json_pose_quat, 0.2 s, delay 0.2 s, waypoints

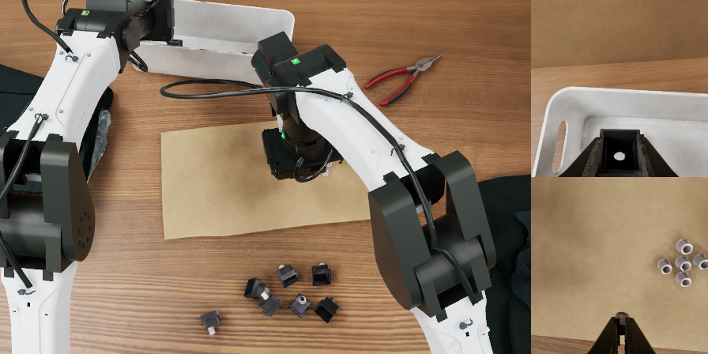R 408 -37 56, -2 1 -100, 24 -97 -1, 7. L 651 191 128, 72 -8 -69, -8 -100 3, 23. Camera 6 -7 910, 42 2 -91, 1 -100 -2
{"right": {"position": [0.408, -0.037, 0.056], "rotation": [0.006, -0.993, -0.121, 0.009], "gripper": 0.007}, "left": {"position": [0.651, 0.191, 0.128], "rotation": [0.028, 0.918, -0.033, 0.395], "gripper": 0.023}}

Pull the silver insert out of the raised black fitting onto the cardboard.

{"right": {"position": [0.408, -0.040, 0.044], "rotation": [0.000, -0.994, -0.111, 0.007], "gripper": 0.000}, "left": {"position": [0.656, 0.197, 0.120], "rotation": [0.021, 0.918, -0.033, 0.394], "gripper": 0.000}}
